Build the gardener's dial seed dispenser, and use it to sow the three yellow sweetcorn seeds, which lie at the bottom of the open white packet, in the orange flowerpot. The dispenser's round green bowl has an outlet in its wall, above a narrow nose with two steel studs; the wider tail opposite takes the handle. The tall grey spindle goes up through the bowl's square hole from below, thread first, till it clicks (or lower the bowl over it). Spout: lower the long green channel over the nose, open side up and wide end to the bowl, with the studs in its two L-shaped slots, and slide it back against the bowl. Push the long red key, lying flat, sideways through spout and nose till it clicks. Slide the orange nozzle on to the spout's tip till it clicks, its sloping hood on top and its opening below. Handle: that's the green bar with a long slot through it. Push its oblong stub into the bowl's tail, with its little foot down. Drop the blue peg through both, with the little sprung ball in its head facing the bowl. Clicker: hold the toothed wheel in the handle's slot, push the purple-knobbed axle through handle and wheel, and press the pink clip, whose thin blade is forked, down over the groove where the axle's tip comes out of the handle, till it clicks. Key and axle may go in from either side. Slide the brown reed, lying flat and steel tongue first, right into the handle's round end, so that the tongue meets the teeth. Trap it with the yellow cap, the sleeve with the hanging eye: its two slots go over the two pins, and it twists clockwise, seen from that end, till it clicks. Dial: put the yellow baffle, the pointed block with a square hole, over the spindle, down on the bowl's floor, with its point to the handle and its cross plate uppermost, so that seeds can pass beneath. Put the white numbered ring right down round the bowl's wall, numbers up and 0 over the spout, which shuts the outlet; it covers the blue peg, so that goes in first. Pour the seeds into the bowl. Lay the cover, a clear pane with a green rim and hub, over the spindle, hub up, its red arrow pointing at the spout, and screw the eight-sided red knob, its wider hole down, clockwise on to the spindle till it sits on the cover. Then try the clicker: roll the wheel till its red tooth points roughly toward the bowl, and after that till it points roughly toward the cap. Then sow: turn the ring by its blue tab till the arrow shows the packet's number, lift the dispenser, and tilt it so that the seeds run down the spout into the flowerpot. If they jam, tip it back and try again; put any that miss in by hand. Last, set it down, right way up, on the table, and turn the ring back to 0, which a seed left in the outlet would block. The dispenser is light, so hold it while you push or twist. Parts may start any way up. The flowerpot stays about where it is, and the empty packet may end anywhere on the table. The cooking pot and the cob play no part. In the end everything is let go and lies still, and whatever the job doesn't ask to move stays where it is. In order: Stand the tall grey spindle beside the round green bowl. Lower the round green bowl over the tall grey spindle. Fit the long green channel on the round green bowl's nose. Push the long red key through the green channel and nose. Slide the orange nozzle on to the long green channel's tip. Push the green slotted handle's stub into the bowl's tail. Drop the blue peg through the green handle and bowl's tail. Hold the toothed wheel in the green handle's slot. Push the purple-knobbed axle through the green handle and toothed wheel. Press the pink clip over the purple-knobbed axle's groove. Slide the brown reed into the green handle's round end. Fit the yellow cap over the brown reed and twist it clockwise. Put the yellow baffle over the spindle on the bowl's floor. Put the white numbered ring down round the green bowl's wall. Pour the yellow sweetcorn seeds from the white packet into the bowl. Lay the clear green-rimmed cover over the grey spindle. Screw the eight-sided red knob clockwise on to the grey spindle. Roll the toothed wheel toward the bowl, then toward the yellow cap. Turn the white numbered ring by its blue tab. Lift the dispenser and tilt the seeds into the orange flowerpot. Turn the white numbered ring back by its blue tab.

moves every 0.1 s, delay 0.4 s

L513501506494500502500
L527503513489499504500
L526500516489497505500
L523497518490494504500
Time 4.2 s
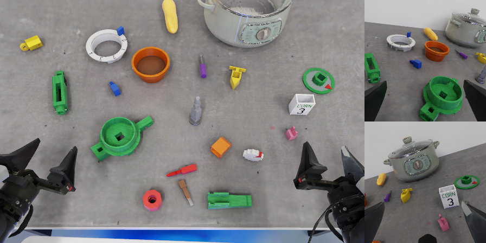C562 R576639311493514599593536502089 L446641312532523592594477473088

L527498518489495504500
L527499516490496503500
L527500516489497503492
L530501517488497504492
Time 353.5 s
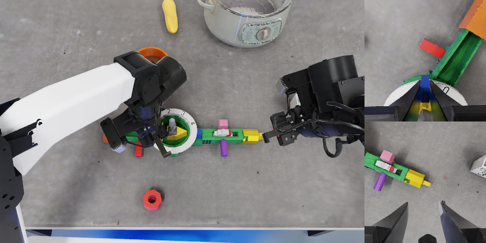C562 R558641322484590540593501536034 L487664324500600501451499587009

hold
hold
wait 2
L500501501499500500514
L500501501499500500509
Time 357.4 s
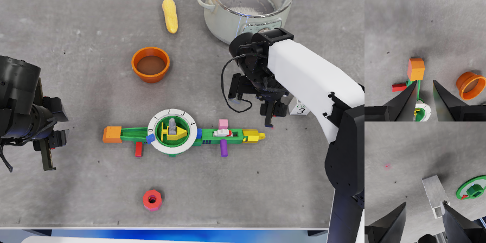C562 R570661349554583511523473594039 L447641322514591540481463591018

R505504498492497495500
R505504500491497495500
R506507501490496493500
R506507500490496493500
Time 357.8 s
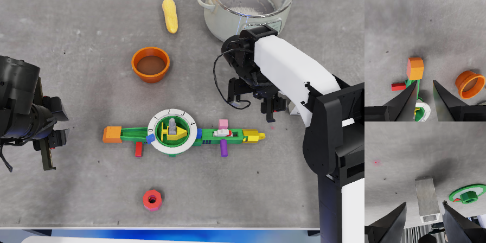C562 R572664353563578506512483598039 L448641322515590540481463591018

R505506500490496494500
R504504498492498496500
R504503495495499497500
R504501495496500498500
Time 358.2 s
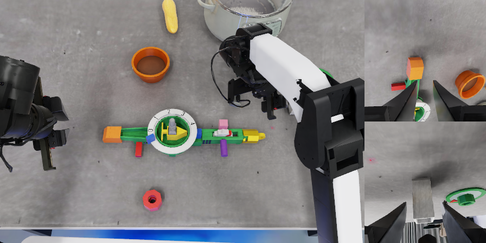C562 R573666355567574502507490599039 L448641322515590540481462591018

R503501495497500498500
R502501496497500498500
R502502495496500498500
R502502495496500499500
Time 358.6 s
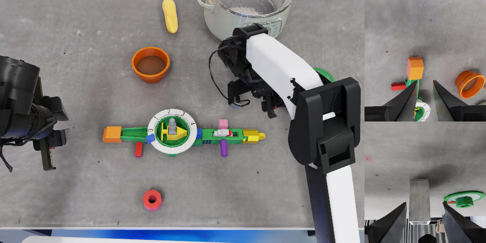C562 R574667356569572501504495600039 L448641322515590540481462591018

R502502495497500499500
R502503495497500499500
R502502495497500499500
R501502496497500499500
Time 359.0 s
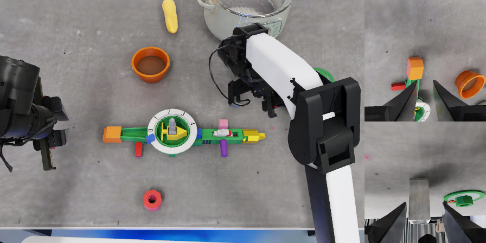C562 R574666356570572501504495600039 L448641322515590540481462591018

R501502496497500499500
R502501496497500499500
R502502495497500499500
R502502495497500499500
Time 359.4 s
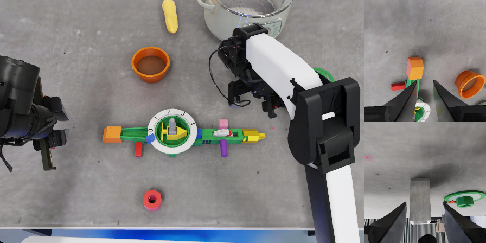C562 R574667356570571500504495600039 L448641322515590540481462591018

R509509496497499499500
R514514496497499499500
R515513497
R512511498
R509509498
R509509498
R508507497
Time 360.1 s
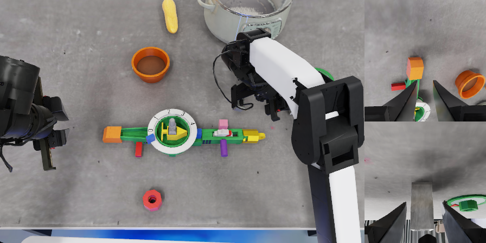C562 R576669355570571500504496600039 L448641322515590540481462591018

R506504497
R505504497
R506505497
R508506497
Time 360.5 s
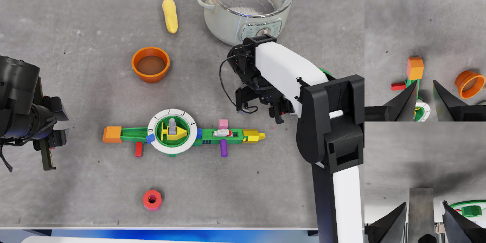C562 R580673355570571500504496600039 L448641322515590540481462591018

R507505497
R505503496
R502502496
R502501496
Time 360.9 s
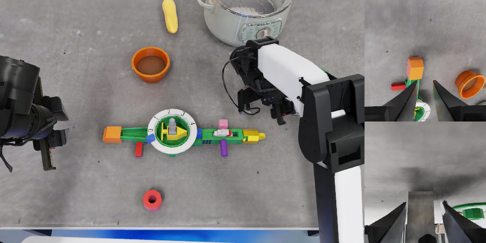C562 R582675355570571500504496600039 L448641322515590540481462591018

R502501496
R502501496
R502501496
R502501496
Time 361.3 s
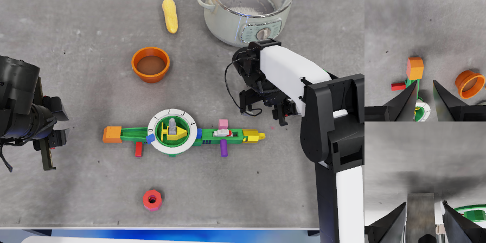C562 R583676355570571500504496600039 L448641322515590540481462591018

R501500497
R501500498
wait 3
R500501499499500500461
R500501499499500500461
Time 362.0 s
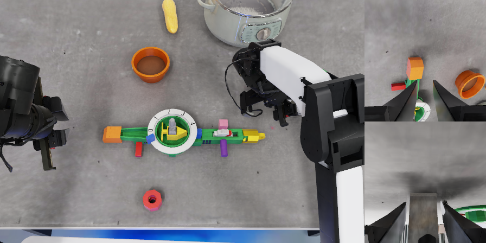C562 R583676355570571499504497600039 L448641322515590540481462591018

R500501499499500500473
R500501499499500500473
R500501499499500500474
hold
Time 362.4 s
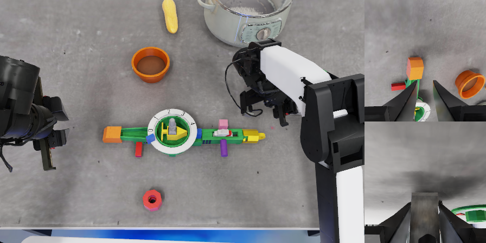C562 R583675355570571499504497600028 L448641322515590540481462591018

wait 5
R500486500
R500470500
R496456499501501503490
R493449498502502505490
R486449496505501509490
R480451494508500512490
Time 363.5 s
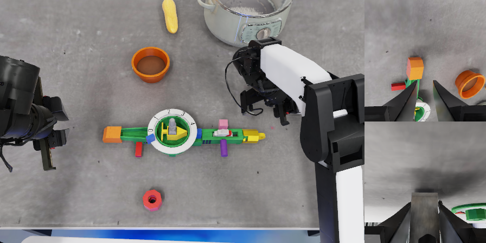C562 R583673355571571498504499600028 L448641322515590540481462591018

R470464494509500515490
R464476495509501517490
R473490497505502513490
R472495497505504513490
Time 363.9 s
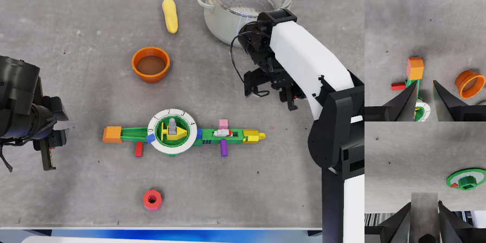C562 R580655355565576501505494600028 L448641322515590540481462591018

R467497496505505515490
R471497497504504513490
R468497497504505514490
R466498497504506516490
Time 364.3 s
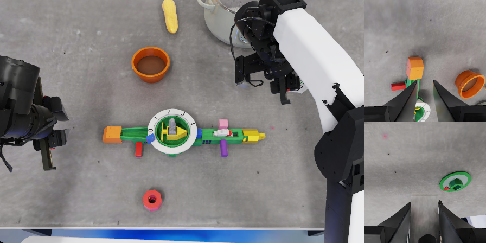C562 R570647354551586508507487599028 L448641322515590540481462591018

R471499497503505513490
R468498498502505514490
R464497499503507516490
R468499497501506514490
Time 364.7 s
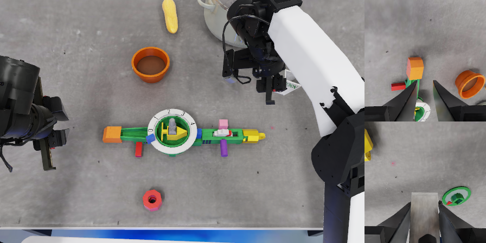C562 R560646352538592509515484598028 L448641322515590540481462591018

R466500497500506514490
R463500498500507515490
R468500497499506513490
R466499497498506514490
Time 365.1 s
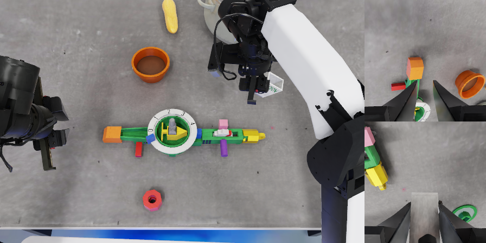C562 R550646351525596509523485596028 L448641322515590540481462591018

R463499497498507515490
R466499496498506513490
R464499497498507514490
R461499498497507515490
